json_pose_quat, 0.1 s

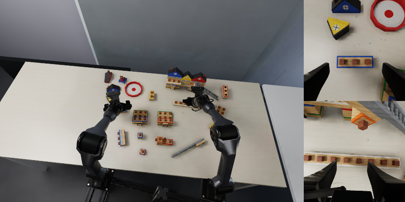R 494 -194 67, 49 -2 -87, -3 -100 1, 60. L 392 279 91, 48 14 -87, 29 -96 1, 97. Camera -120 43 1056, 51 3 -86, 10 -99 3
{"right": {"position": [0.494, -0.194, 0.067], "rotation": [0.006, 0.968, -0.012, 0.251], "gripper": 0.060}, "left": {"position": [0.392, 0.279, 0.091], "rotation": [0.035, -0.956, -0.142, -0.254], "gripper": 0.097}}

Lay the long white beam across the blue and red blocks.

{"right": {"position": [0.499, -0.195, 0.051], "rotation": [0.003, 0.967, -0.016, 0.253], "gripper": 0.059}, "left": {"rotation": [0.035, -0.956, -0.143, -0.255]}}
